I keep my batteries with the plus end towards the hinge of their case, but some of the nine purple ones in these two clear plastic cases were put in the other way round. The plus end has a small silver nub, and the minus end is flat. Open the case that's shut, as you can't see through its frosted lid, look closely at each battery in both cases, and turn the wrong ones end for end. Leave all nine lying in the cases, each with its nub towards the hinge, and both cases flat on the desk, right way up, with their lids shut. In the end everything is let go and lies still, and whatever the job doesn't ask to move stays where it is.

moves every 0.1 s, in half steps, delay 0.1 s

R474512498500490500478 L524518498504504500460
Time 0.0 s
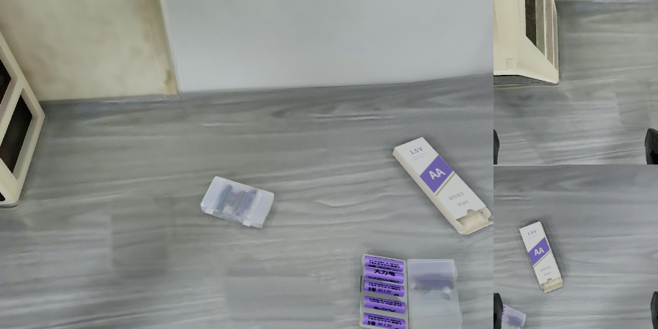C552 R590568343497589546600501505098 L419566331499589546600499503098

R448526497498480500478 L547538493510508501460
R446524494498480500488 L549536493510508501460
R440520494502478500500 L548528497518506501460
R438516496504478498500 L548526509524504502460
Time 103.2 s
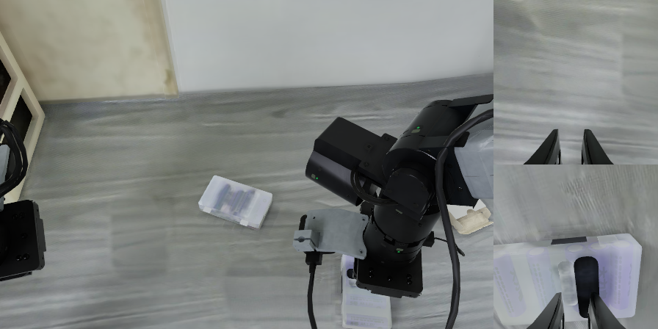C552 R535633308500600500520500598019 L434611308491591540597500523017

R524514494
R528514494
R532514494496498494500
R537514492496498494500
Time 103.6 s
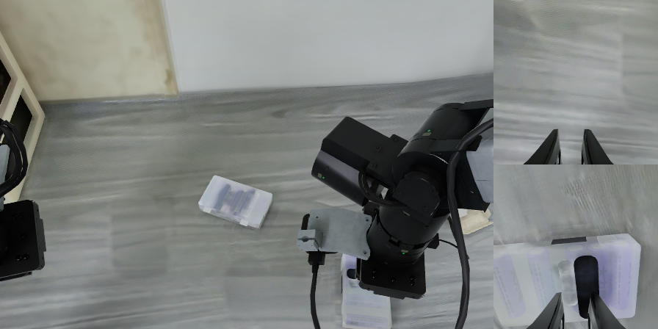C552 R535633308496600501520500598018 L434611308491591540597500523017

R541514493497498490500
R545516491497498488500
R545516491495498486500
R545516491495500484500
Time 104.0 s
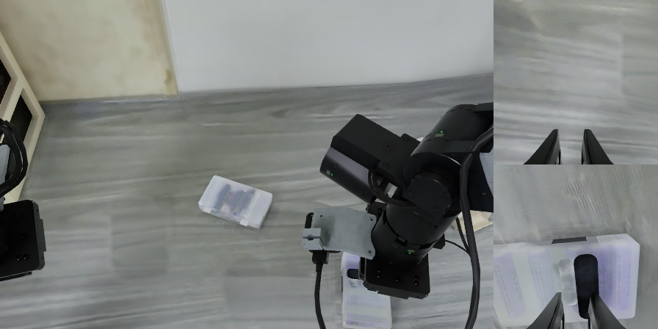C552 R535633308493600501519500598018 L434611308491591540597500523017

R545516491495500484500
R543516491495500482500
R543516491495500482500
R543516491495500482500
R543516491495500482500
R543516491495500482500
R543516491495500482500
R543516491495500482500
R543516491495500482500
R543516491495500482500
R543516491495500482500
R500500500500500500500
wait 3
R504488500
R502476502
R484472497499500490522
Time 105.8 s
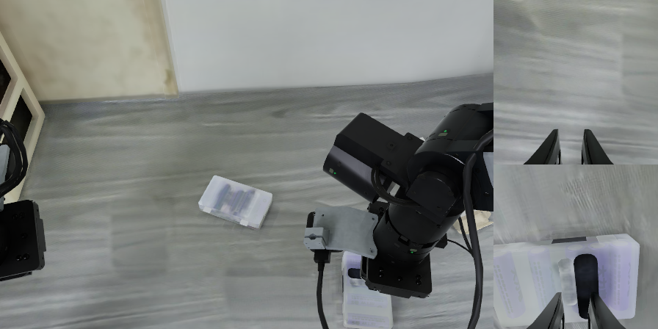C552 R536633308493600501519501598018 L434611308491591540597500523017

R466466494495500480522
R438474502497500484512
R429486509499502490500
R447504511498506494500
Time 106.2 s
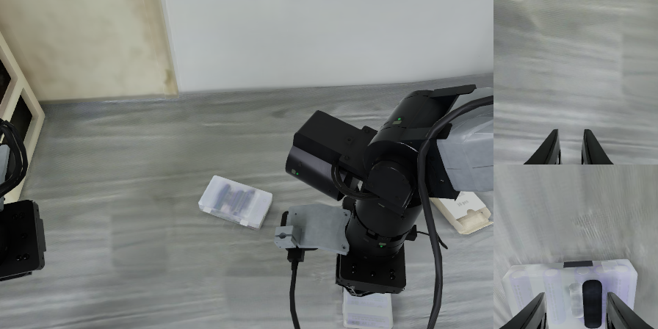C552 R527631308499600499517501599040 L434611308491591540597500523017

R457516509500506496500
R478524507
R484524507
R493514508
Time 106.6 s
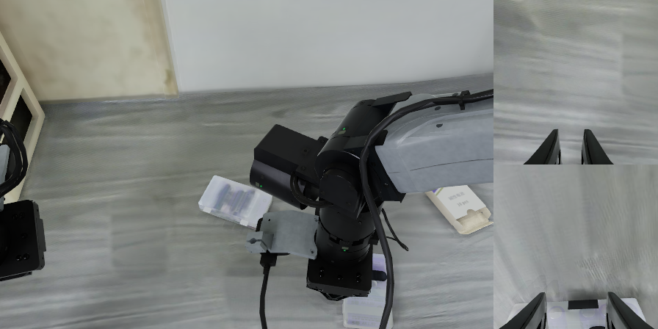C552 R522635308502600498519502598040 L434611308491591540597500523017

R506510502
R518504499
R522498499
R524490500
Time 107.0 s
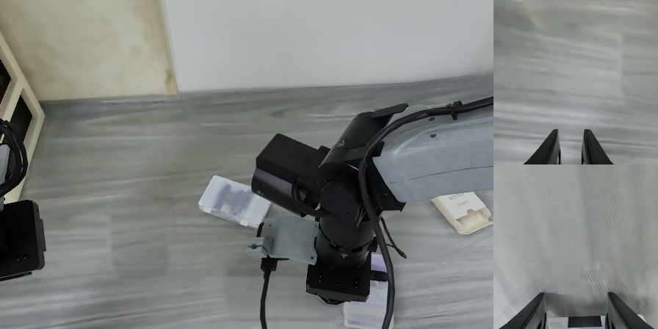C552 R523638308501600498519501598040 L434611308491591540597500523017

R528488498
R530488498
R528488498
R528488500
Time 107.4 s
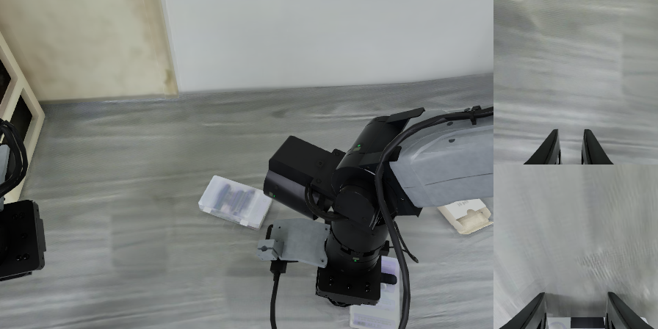C552 R526638307501600499520501598040 L434611308491591540597500523017

R528488500
R522488499
R516488501
R512488501
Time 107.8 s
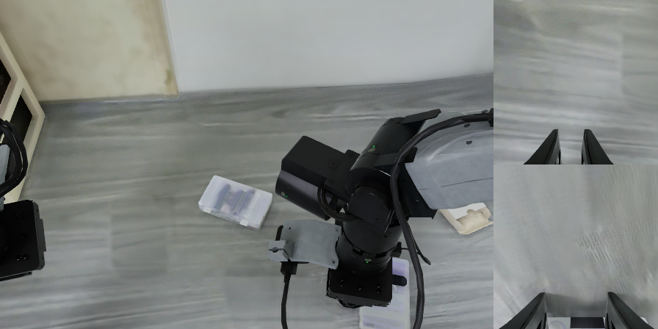C552 R529638307501600499520501598040 L434611308491591540597500523017

R510488503
R510488503
R510488503
R510488503
R510488503
R510488501
R506492498
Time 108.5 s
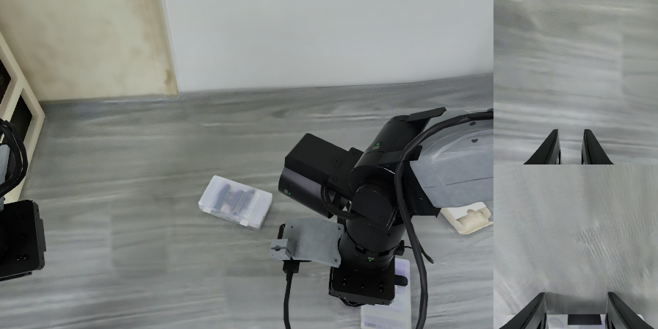C552 R530637307500600499520501598040 L434611308491591540597500523017

R504496498
hold
hold
hold
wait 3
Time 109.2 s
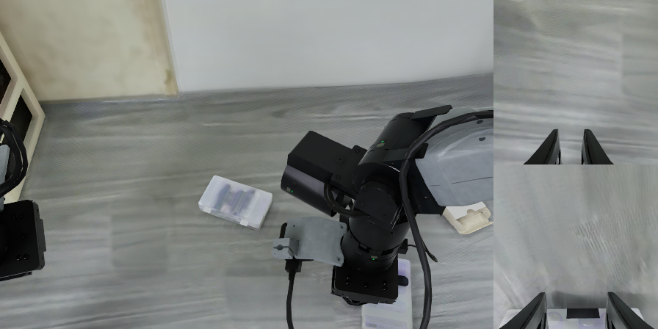C552 R530637307501600499519501598040 L434611308491591540597500523017

hold
hold
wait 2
R494486502
R490474501
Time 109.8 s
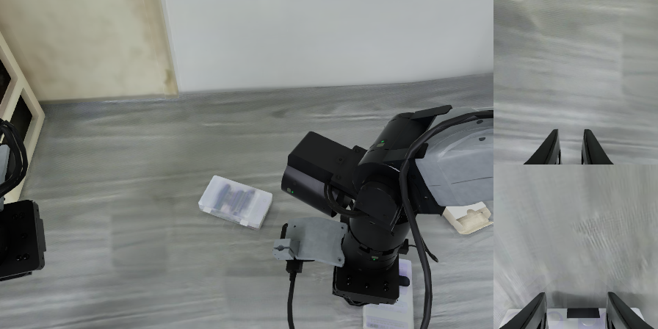C552 R530636307502600499519501598040 L434611308491591540597500523017

R488444503500500502520
R486416505502500502520
R512398503502510504511
R544394499500518502500
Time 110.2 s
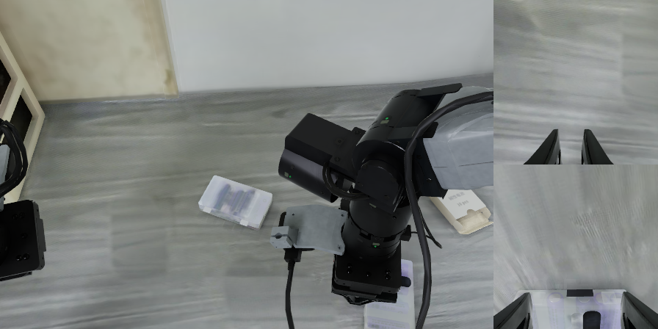C552 R529626308500600500519500598059 L434611308491591540597500523017

R577426491498528498500
R591454490496536496500
R579478489496532496500
R581492487494534496500
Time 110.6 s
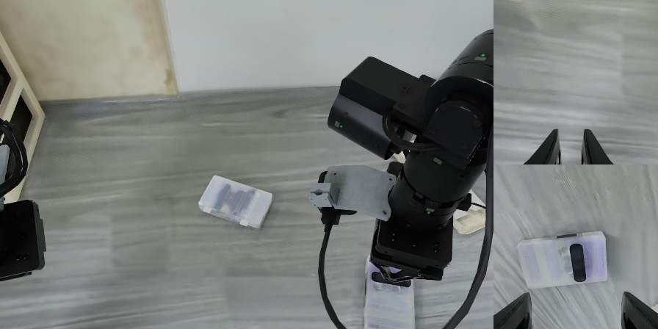C552 R542615308499600501535499594060 L434611308491591540597500523017

R581492491496534498500
R573492493496532498500
R567492494498528500500
R559494494498524500500
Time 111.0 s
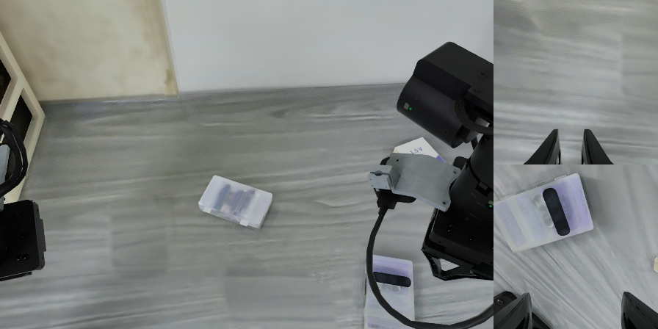C552 R554613307500600500551500586060 L434611308491591540597500523017

R552496495498520500500
R542496495498514500500
R532498496498510500500
R524500498498508500500
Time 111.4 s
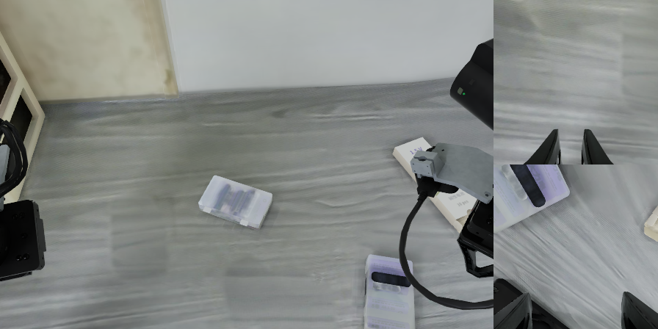C552 R563612307500600500561500579060 L434611308491591540597500523017

R520500497498506500500
R516500499498506500500
R516500499
R516502501500504500500
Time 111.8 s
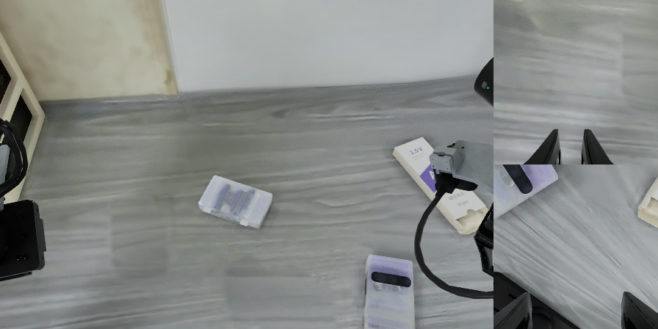C552 R566612307501600499564500577060 L434611308491591540597500523017

R516500501500504500500
R510502501
R504502500
hold
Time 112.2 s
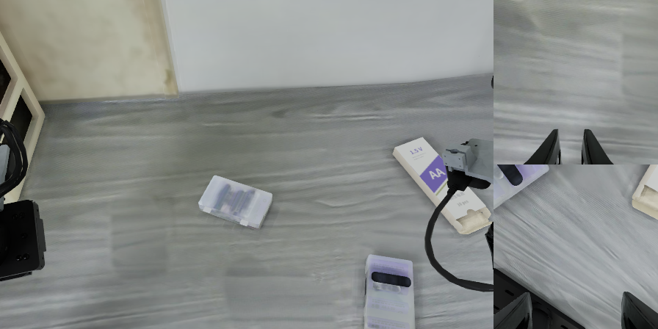C552 R568611306501600499566500575060 L434611308491591540597500523017

R498504502
R498504502
R498504504
R498502504
R498502504
R498502504
R498502504
R498502504
R498502504
R498502504
R498502504
R498502504
R498502504
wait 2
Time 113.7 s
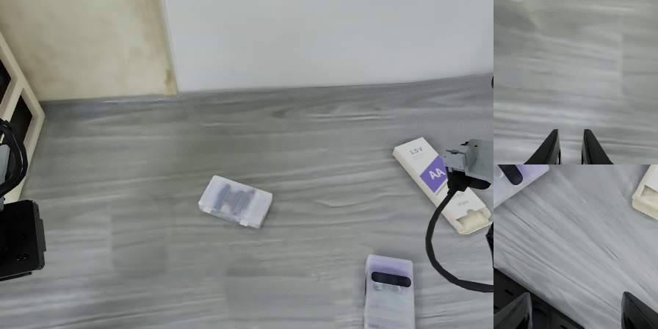C552 R568611307501600499566500575060 L434611308491591540597500523017

hold
hold
hold
hold
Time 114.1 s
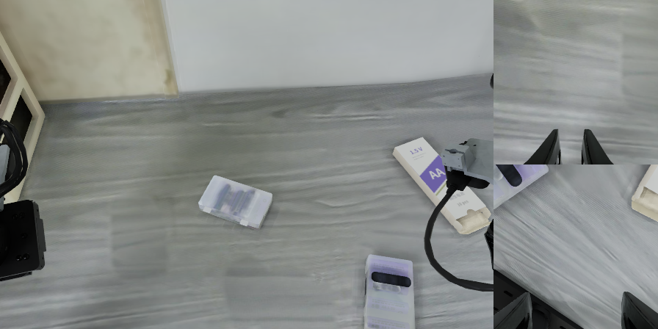C552 R568611307501600500566500575060 L434611308491591540597500523017

hold
hold
hold
hold
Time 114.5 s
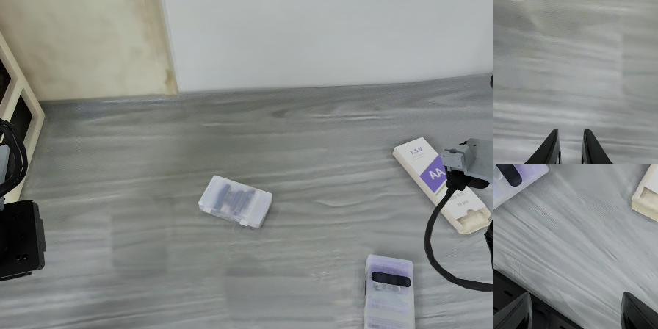C552 R568611307501600499566500575060 L434611308491591540597500523017

done
